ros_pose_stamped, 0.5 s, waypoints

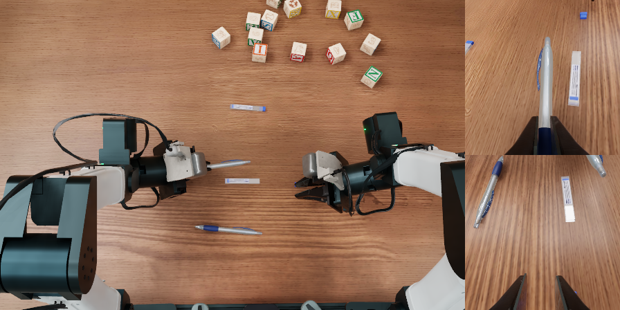R 243 -87 39, -4 83 -56, 99 -2 -11, 22. L 290 102 43, 22 -84 -49, -98 -17 -14, 11. Camera 30 54 898, 32 -1 -95, -1 -100 0
right_pose: {position: {x: 0.2427, y: -0.0868, z: 0.0391}, orientation: {x: -0.649, y: -0.598, z: -0.299, w: 0.362}}
right_gripper: {position: 0.0218}
left_pose: {position: {x: 0.2898, y: 0.1024, z: 0.0434}, orientation: {x: 0.639, y: -0.582, z: 0.421, w: 0.275}}
left_gripper: {position: 0.0106}

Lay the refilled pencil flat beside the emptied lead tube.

right_pose: {position: {x: 0.2640, y: -0.1171, z: 0.0481}, orientation: {x: -0.627, y: -0.617, z: -0.330, w: 0.343}}
right_gripper: {position: 0.0220}
left_pose: {position: {x: 0.3097, y: 0.0618, z: 0.0303}, orientation: {x: 0.720, y: -0.503, z: 0.384, w: 0.283}}
left_gripper: {position: 0.0090}
